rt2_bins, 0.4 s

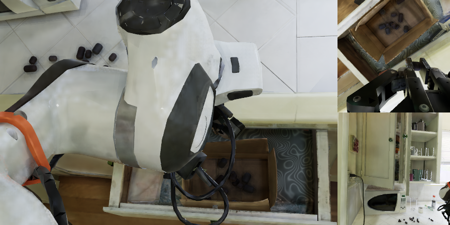R 391 -293 62, -4 1 -100, 90 44 -3, 16. Camera 174 -311 711, 38 11 -92, -35 -90 -26

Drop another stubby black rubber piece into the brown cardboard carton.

0 106 122 54 129 128 149 255
